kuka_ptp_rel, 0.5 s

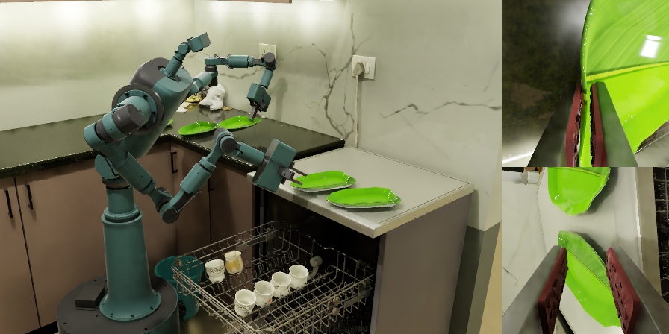R joints 154 -113 69 106 -9 -81 -96, 523 -182 77, 79 36 -50, -43 -25 -87, 23. L joints -66 8 31 -86 -129 104 18, 286 568 79, -28 -53 -80, -34 -72 60, 4. Camera 520 -1715 671, -10 93 -34, 99 10 0

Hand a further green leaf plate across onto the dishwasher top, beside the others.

R: PTP_REL {A1 -4.79, A2 -4.65, A3 -8.28, A4 12.34, A5 8.66, A6 -12.84, A7 -6.36}
R: GRIP(28.5)
L: PTP_REL {A1 0.43, A2 15.95, A3 3.88, A4 -3.92, A5 -9.89, A6 -14.90, A7 -8.87}
L: GRIP(0.0)
